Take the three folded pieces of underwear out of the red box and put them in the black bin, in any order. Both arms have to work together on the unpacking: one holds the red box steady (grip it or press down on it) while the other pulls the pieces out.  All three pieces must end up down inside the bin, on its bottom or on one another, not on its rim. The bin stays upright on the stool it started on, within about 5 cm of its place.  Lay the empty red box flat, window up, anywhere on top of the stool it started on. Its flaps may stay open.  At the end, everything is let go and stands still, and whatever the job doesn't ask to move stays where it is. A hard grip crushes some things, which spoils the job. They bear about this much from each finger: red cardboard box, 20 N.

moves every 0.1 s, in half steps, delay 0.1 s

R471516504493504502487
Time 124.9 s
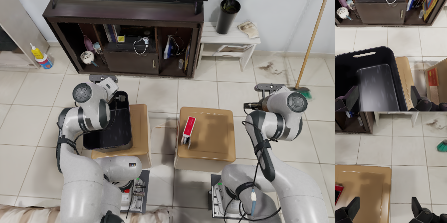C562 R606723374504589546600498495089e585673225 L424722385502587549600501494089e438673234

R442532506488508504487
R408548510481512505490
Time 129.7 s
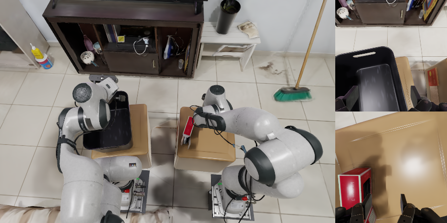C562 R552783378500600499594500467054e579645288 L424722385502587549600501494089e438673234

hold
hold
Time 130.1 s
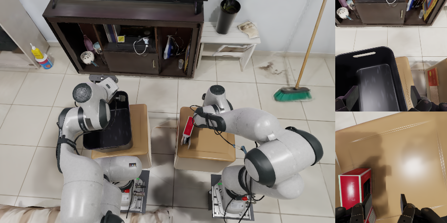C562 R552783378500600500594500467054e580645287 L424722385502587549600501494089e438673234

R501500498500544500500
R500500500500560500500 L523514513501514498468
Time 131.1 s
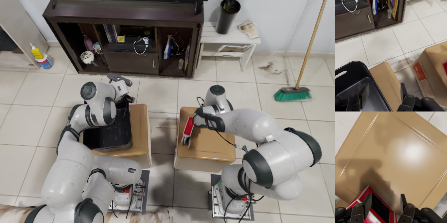C562 R554783379502600500544499410054e578646286 L443733394524586546590499456058e421664245

R489500496500576504500 L604548530505554491500
R488500498500576504500 L607548522505554491500
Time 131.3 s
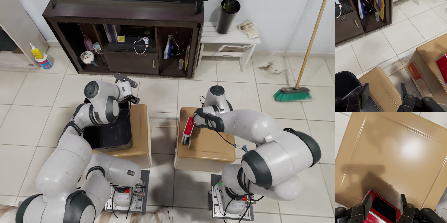C562 R554783379502600500526500403054e577646286 L450736396531585543583498444058e415661251

R486502497500576504500 L611546517505552491500
R486502497500552506500 L612546511505552491500
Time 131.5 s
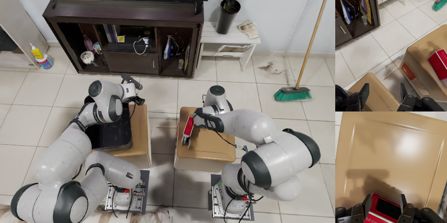C562 R554782379502600500507500400054e577646285 L458740396538584539574497433058e410659257

R486502497500530506500 L614546505505552493500
R488500498500516506516 L611546500505552493500
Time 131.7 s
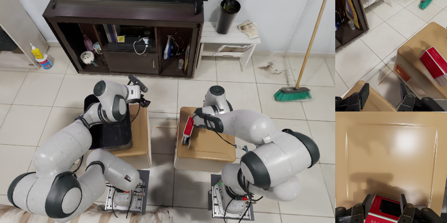C562 R554783378502600500494501400054e576646285 L467744396545582534565496424058e406657265

R487500499499508504516 L611546496507552494500
R485486499499506504512 L607550490507552494500
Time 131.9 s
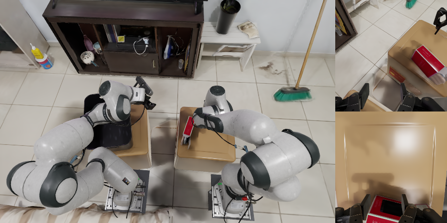C562 R554783378502600500490501400063e576646285 L475748395551581529554496416058e402655272

R485470499 L603552484507552494500
R487446499 L597558477507552494500
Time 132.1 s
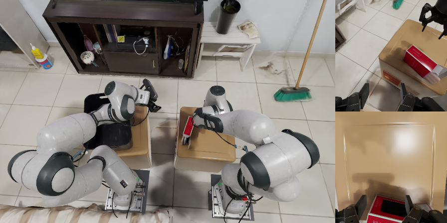C562 R554782378502600501489501401070e576646284 L483753392555580522542497409058e400654280

R488426498 L591562475507552494500
R489420496 L582570470507550494500
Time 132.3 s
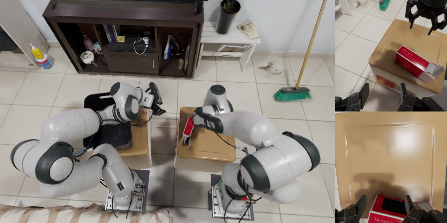C562 R554779379502600501488501401070e576646282 L490757389559579515529497404058e399654288

R489420496 L577574467507550494500
R489436496496498505460 L565568471506538496500e529494601
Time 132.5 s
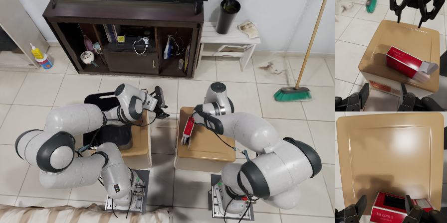C562 R554774379503600502487502401070e575646277 L496763386562578508515497401058e399654297

R487452495495496507460 L554556478505526498500e534494584
R485472494495496507460 L534534494504514500500
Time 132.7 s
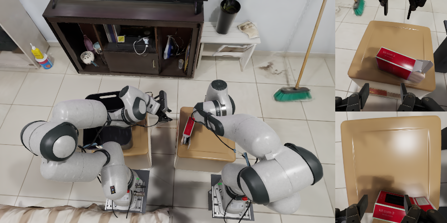C562 R554769379503600502487503401061e575647274 L501768382564577502505498400058e400654304

R484484492495494509470 L519516505504506500500
R483492494493494508480 L510502513
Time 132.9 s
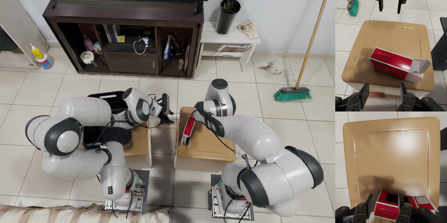C562 R554767379503600503486503401041e575647272 L504772380563577500501498400058e401653308

R483494494493494508490 L505496515
R483494494493494508500 L506496513
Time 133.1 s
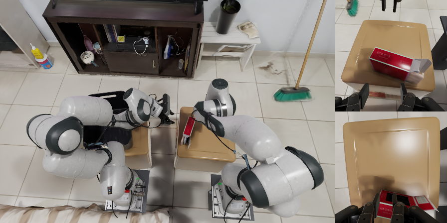C562 R554767379503600503486503401026e575647272 L504772380563577500501499400058e402653309

R483494494493494508500 L506496513
R484494496495496507500 L505496508
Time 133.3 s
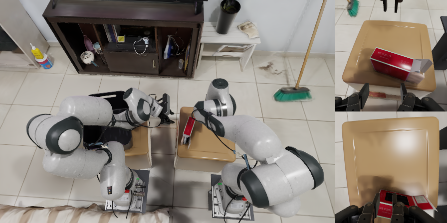C562 R554767378502600502487502401026e575647272 L504772381564577500501499400058e402653309

R487496499496496505500 L504498506
R494500500
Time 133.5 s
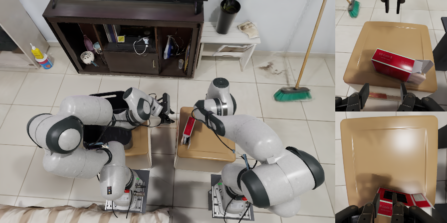C562 R553766378501600501488501401026e575647272 L504772382564577501501500400058e402653309

R496502500
R497504501
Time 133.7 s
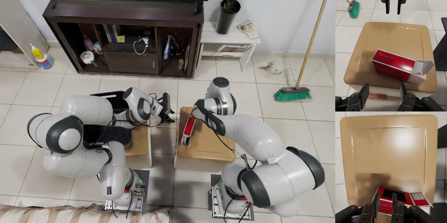C562 R552766378500600500489500401026e575647272 L505771382564577501501500400058e402653310

R499504502
hold
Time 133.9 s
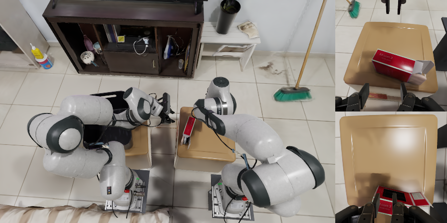C562 R552766378500600500489500401026e575647272 L505772382564577501501500400058e402653310

hold
hold
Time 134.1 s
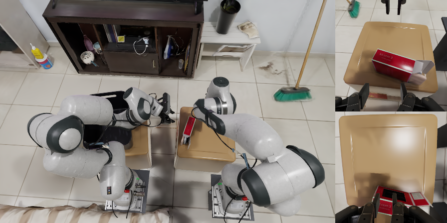C562 R552766378500600499489499401026e575647273 L504772382564577501501500400058e402653310

hold
hold
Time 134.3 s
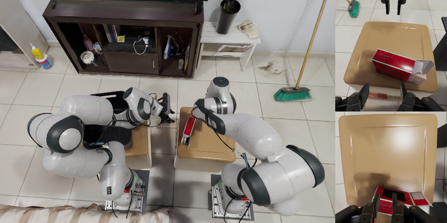C562 R552766378499600499489499401026e575647273 L504772382564577501501500400058e402653310

hold
R490500505501486498500 L523502507499482502500
R479502509501470498500 L546504514499464502500
R470504512501458498500 L564508506496450505500
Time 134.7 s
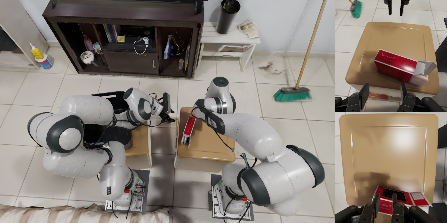C562 R551766378499600499492499400026e576647273 L506771384565576504506501400058e403653311

R465506514501452498500 L570514491493442506500
R466508517501450498500 L562518466493440508500
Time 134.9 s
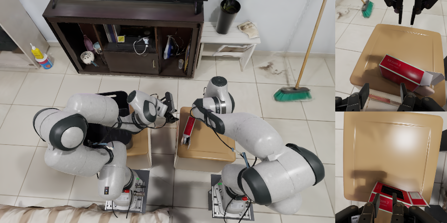C562 R549766378499600499503499400026e576647274 L511771385564576512518501402058e406653314

R469508520503448497500 L552518449493438506500
R470508523503448497500 L540518425493436506500
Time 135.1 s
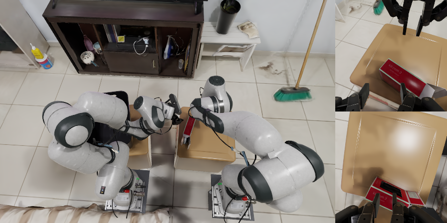C562 R546766379498600499515499401026e576646276 L516772383560578521533500406058e412652319

R470510523503446497500 L531518409492436503500
R470510523503446497500 L521518396493436502500
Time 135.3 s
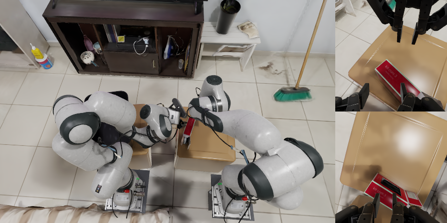C562 R543767380498600498528499404026e577646278 L520773378554579529548500412058e418652322

R472512523504446495500 L511520395495436502500
R474514524504448495500 L496526398497438503500e648466400
